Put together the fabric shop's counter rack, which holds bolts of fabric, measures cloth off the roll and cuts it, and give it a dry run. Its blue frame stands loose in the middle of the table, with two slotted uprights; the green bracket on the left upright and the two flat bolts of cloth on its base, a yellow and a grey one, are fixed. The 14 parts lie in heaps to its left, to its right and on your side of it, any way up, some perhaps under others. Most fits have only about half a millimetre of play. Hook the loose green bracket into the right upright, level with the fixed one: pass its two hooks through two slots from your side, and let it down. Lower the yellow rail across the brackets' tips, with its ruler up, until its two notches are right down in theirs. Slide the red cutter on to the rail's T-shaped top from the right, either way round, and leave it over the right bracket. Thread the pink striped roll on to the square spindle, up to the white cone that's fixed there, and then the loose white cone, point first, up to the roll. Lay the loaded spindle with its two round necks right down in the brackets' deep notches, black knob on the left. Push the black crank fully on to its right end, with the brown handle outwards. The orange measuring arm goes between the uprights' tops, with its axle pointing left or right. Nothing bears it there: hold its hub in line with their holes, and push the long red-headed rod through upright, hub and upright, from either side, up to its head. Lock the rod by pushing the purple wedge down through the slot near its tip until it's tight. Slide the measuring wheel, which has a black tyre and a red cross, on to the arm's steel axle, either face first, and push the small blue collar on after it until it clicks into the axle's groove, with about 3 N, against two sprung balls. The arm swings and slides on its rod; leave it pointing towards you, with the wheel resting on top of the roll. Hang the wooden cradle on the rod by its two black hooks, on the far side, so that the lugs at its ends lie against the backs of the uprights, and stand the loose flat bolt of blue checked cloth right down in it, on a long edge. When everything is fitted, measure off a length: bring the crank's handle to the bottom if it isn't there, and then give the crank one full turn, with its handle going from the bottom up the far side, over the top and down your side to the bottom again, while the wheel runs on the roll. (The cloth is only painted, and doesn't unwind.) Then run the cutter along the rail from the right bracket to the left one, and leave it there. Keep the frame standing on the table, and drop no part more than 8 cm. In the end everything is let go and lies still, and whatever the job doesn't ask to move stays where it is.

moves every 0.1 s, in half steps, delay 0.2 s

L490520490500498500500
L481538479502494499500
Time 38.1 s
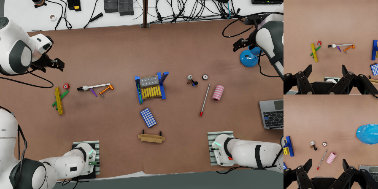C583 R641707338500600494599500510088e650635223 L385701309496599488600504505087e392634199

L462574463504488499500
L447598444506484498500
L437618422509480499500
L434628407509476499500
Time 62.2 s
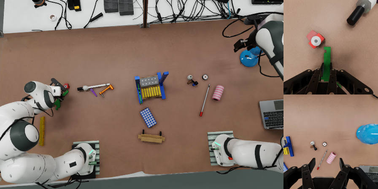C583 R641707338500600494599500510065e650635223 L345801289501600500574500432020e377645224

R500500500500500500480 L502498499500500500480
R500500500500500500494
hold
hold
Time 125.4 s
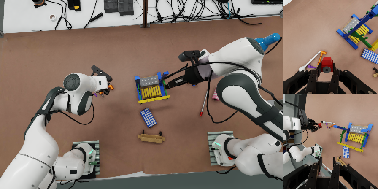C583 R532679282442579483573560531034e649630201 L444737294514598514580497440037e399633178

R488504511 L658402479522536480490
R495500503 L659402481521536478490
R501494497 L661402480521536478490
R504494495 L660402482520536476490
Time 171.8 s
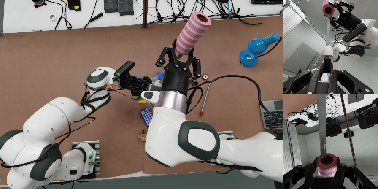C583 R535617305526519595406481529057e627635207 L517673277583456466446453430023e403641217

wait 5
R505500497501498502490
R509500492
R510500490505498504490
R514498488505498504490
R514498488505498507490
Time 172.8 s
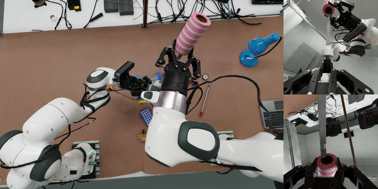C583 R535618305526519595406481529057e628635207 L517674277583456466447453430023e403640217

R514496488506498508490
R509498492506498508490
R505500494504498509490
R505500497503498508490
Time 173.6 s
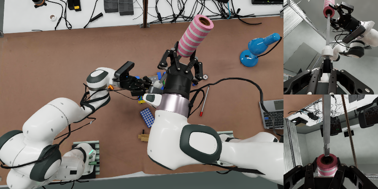C583 R537617304526517595406480529057e630634206 L517674277583456466447453430023e403640217

hold
hold
hold
hold
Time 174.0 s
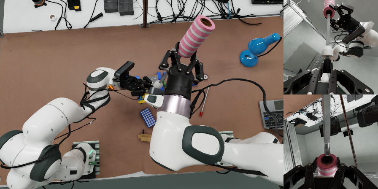C583 R537617303525517595407478528057e631633205 L517674277583456466447453430023e403640217

R498500504
R496502505
R495506506499504498490
R492510503
R490514500
R489516498
R488518496
R488518493
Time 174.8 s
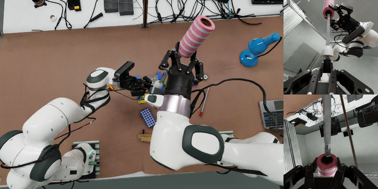C583 R537618303525517595407478528057e631633205 L517674277583456466447453430023e403640217

R487518492
R487516492
R490514492
R492510491
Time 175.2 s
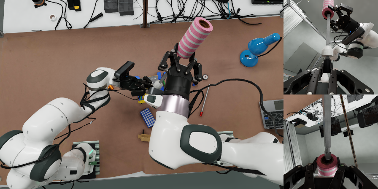C583 R537620303525517595407478528057e631633205 L517674277583456466447453430023e403640217

R490508490
R489504491
R489504491
R488504493
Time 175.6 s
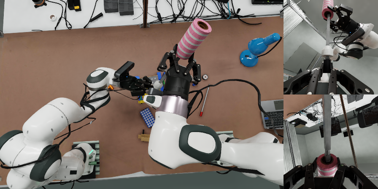C583 R536621303525517595407479528057e631633205 L517674277583456466447453430023e403640217

R489506495
R492508496
R494508495
R493508493
R493506490
R492504491
R489504491
R490504492
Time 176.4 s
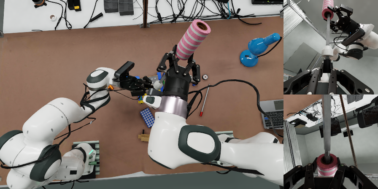C583 R536622303525517595406478528057e631633205 L517674277583456466447453430023e403640217

R489506495
R491508494
R490508492
R492510491
R490510490
R490508490
R492506491
R492506491
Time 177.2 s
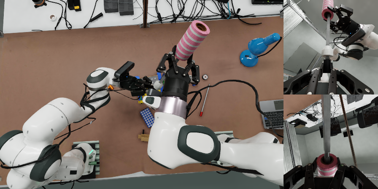C583 R536623303525517595407478528057e631633205 L517674277583456466447453430023e403640217

R492506491
R492506491
R490504492
R487504495 L497498502
R484502499 L496498505
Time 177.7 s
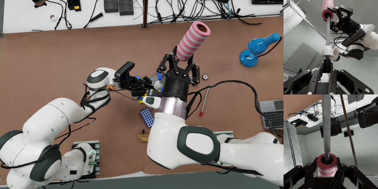C583 R537623302526517595407479529057e631634205 L518674277583456466447453430023e403640217

R483502500 L496496505
R484502501 L496496505
R487502499 L496496505
R492502498 L496494505
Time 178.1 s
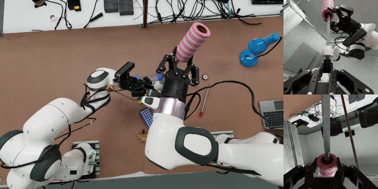C583 R536623302527517595407479531057e630634205 L518674276583456466447453429023e403640217

R493502497 L498494504
R496504498 L498494501
R498504497 L498494501
R498504497 L498494501
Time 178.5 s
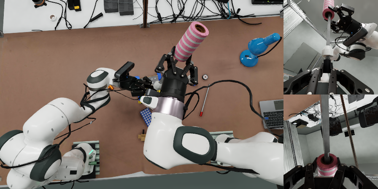C583 R535623302527517595407478530057e629634206 L517674277583456466447453429023e403640217

R498504497 L498494501
R498504497 L498494501
R499504498 L498494501
R499506498 L501496502
R500506500 L501496502
R500506500 L501496502
R500506500 L501496502
R500508500
R500508500
R500510500
R500510500
R500510500
R502504499
R504498499500500500490
R506494501
R507490503
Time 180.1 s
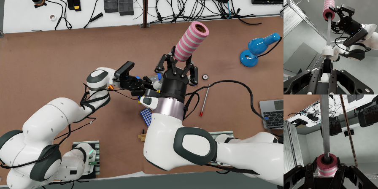C583 R535622302527516595407478530057e629634206 L517674277583456466446453430023e403640217

R504488499502494499490 L500504500
R502488496503490498490 L499506498
R502490496502490496490 L501508497
R507490495502492496490 L501508497
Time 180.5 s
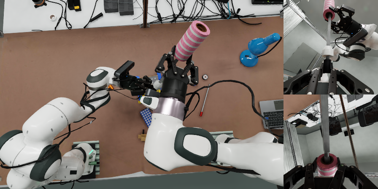C583 R535621302527516595407477530057e629634206 L517673277583456466446453430023e403640217

R512492497502494496490 L501508497
R515494497502496496490 L501508497
R515494497502496496490 L501508497
R515494497502496496490 L501508497
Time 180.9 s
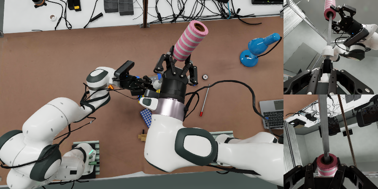C583 R533620302525516596407477528057e629634206 L517673277583456466446453430023e403640217

R516494499502496496490 L501506497
R519494499 L501506497
R522492504 L501506497
R521492505 L501506497
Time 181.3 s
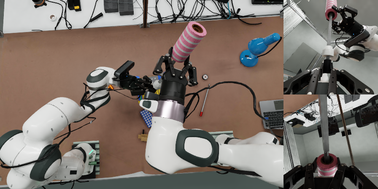C583 R533620301522515596406477525057e630634205 L517673277583456466446453430023e403640217

R517494508 L501506497
R511496509 L501506497
R505498507 L499504496
R498500504 L499504496
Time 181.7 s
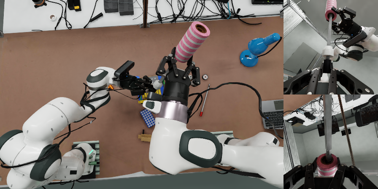C583 R535620300522514596406478525057e632633203 L517673278583456466446453430023e403640217

R496500501 L499502496
R496500501 L499502496
R496500501
R496500501
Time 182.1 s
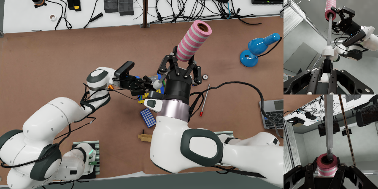C583 R536620301523514596406478526057e632633203 L517674278583456466446452430023e403641217

R496500501
R496500501
R496500501
R496500501
R496500501
R496500501
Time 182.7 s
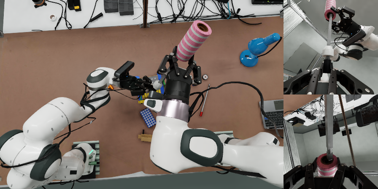C583 R536620301523514596406478526057e632633203 L517674277583456466447453430023e403641217

R496500501
R496500501
R496502501
R496502501
R496502501
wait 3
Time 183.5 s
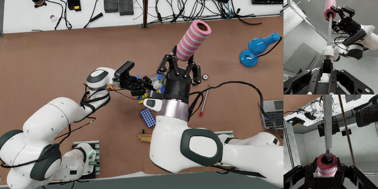C583 R535620301523515596406478525057e632633203 L517674277583456466446453430023e403641217

hold
hold
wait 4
R502498496501502497490
R501496494504504495490
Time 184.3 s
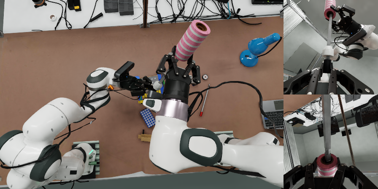C583 R535620301522515596406478525057e632633204 L517674277583456466447453430023e403640217

R500498493504504495490
R498498494505504497490
R495498496505504497490
R496496501506502498490
R494496502506502498490
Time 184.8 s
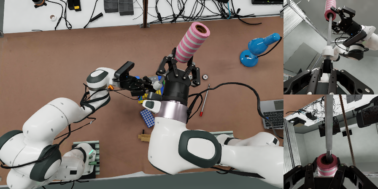C583 R535621300524515596406479527057e631633204 L517674277583456466447453430023e403640217

R495494503506502498490
R496494501506502498490
R496496501507502500490
R494498499509502499490
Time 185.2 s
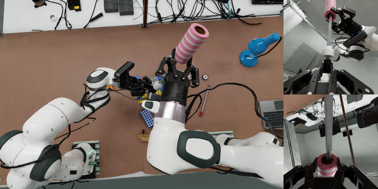C583 R535621300524516596406480527057e631633204 L517674277583456466447453430023e403640217

R493500500509502499490
R492500498507502500490
R492502498507500500490
R492502498507500500490
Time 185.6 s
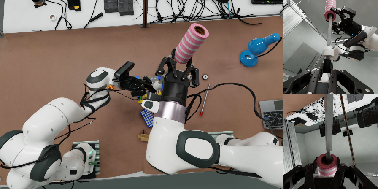C583 R535621300525515596406480527057e631633204 L517674277583456466447453430023e403640217

R492502498507500500490
R492502498507500500490
R492502498507500500490
R493502497
R496504498
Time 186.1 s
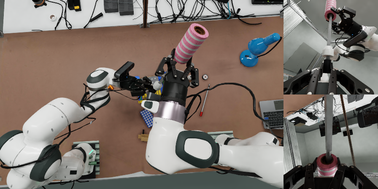C583 R535621300525515596406481527057e630634204 L517674277583456466447453430023e403640217

R498504497
R499504496
R499504496
R499504496
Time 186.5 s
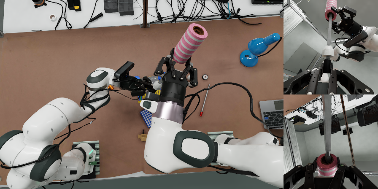C583 R534621300525512596406480527057e630634205 L517674277583456466447453430023e403640217

R499504496
R499504496
R499504496
R501504497
R501504497
R500500500
R501498504
R502492506
R503488508
R501486509497500499490
R500484510496502498490
R500484510
R500484510
R500486510
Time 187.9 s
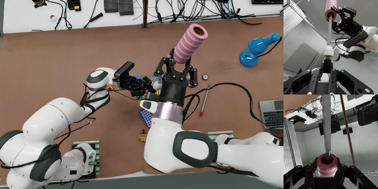C583 R534621300525512596406479527057e630634205 L517674277583456466447453430023e403640217

R500488510
R500490510
R500492510
R500492510 L500506500
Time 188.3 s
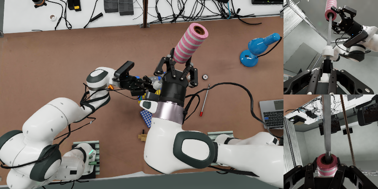C583 R534620300525512596406479527057e630634205 L517673277583456466446454429023e403640217

R503494508 L501506497
R505492504 L501508497
R506492501 L501508497
R507492500 L501508497
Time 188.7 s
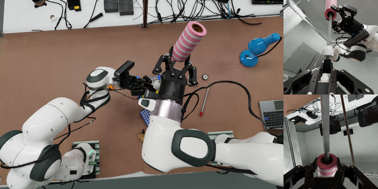C583 R533620301526514596406481528057e628635206 L517673277583456466446453430023e403640217

R507496500 L501508497
R506496501 L501506497
R504498499 L502506499
R504498499
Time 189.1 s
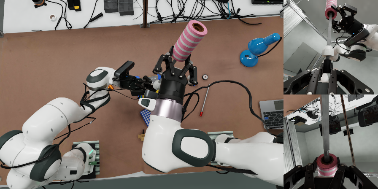C583 R533619301526514596406481528057e628635206 L517673277583456466446453430023e403640217

R504498499
R504498499
R504498499
R504498499
R504498499
R504498499
R504498499
R504498499
hold
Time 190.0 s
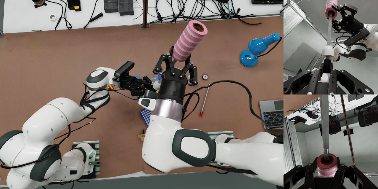C583 R533619301526514596406481528057e628635206 L517674277583456466446453430023e403640217

hold
hold
hold
hold
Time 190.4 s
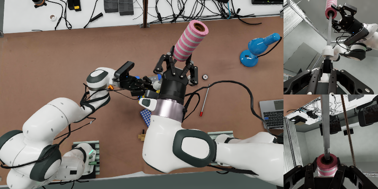C583 R534619301526514596406481529057e628634206 L517674277583456466446453430023e403640217

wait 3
R497500502
R492502503
R491504501
R491506501
R493510500
R493512500
R493510497
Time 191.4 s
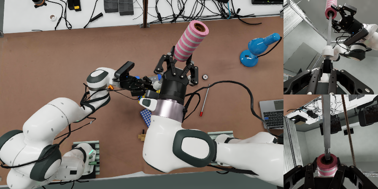C583 R534619301527513596406481529057e628634206 L517674277583456466446453430023e403640217

R493508497
R493504497
R491504497
R490504500
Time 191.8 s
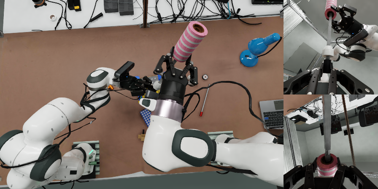C583 R534620301527513596406482529057e628634206 L517674277583456466447453430023e403640217

R491506501
R493506500
R494508499
R493506497
R494506495
R492504496
R489504495
R489506498
R490506500
R492508498
R491510497
R489510495
R489512495
R489510495
R492508496
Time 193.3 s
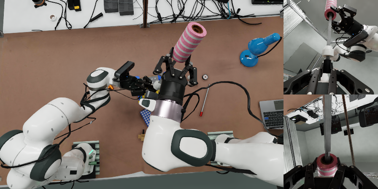C583 R534621301527513596406483529057e628634206 L517674277583456466447453430023e403640217

R492506496
R492506496
R492506496
R493506497
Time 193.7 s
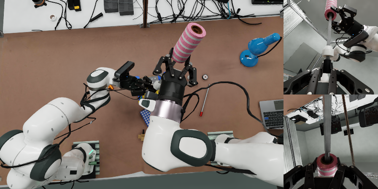C583 R533622301526513596406483528057e628634206 L517674277583456466447453430023e403640217

R493504497
R494504499
R496502501
R496502501
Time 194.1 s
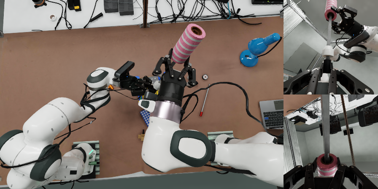C583 R533622300526513596406481528057e628634206 L517674277583456466447453430023e403640217

R496502501
R496502501
R496502501
R496502501
R496502501
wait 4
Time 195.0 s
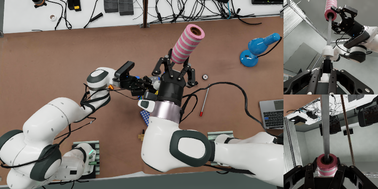C583 R533623300526513596406481528057e628634206 L517674277583456466447453430023e403640217

hold
R499502498498500501490
R497508495498498501490
R494516492498496501490
R492524488498494501490
R492528488500492500490
R492532488500492500490
R497528488499496498490
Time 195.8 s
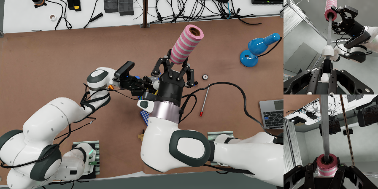C583 R532623300525513596406480528057e628635206 L517674277583456466446453430023e403640217

R502524489498502497490
R504522488
R503522486
R501522487500494500490
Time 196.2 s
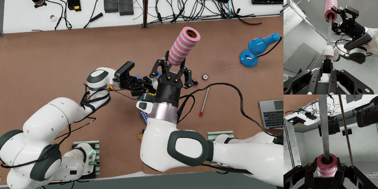C583 R530625300524513596406480527057e628635206 L517674277583456466446453430023e403640217

R502520489502488503490
R503518491502488503490
R504520488501490502490
R505524487498494501490
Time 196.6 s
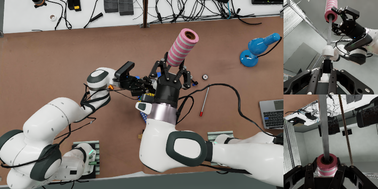C583 R530626299524513596405480526057e628635206 L517674277583456466446453430023e403641217

R505526487497498499490
R503532486
R500540483
R496554476
R491568472
R485584464 L498494501
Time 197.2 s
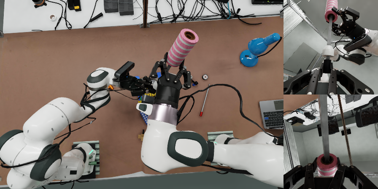C583 R530627299523512597405480525057e629634205 L517674277583456466446453430023e403641217

R477598460 L499490503
R471610454 L499484506
R463622450496496501490 L501478509
R461628449494496499490 L501474509
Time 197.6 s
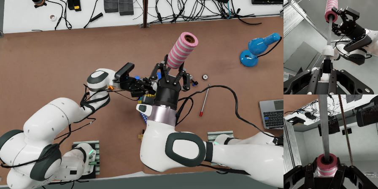C583 R530630298524511596406479526057e628634205 L517677276584457466447452430023e403641217

R466620453493496500490 L500478507
R472608459493496500490 L501488504
R480594463
R487580467 L499508496
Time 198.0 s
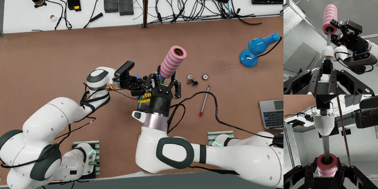C583 R525642293523511597405480525057e626635205 L517674277583456465446454429023e403641217

R492568471 L500512493
R495558475 L500512493
R497550478 L500512493
R498542479 L500512493
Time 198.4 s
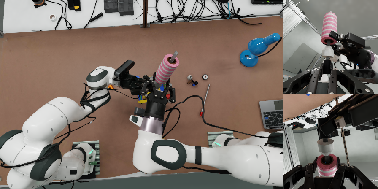C583 R522652289522512597405480524057e624636206 L517672278583455466446454430023e403641217

R500538483 L501512494
R501532484 L501512494
R501528484 L501508494
R501526484 L502506496
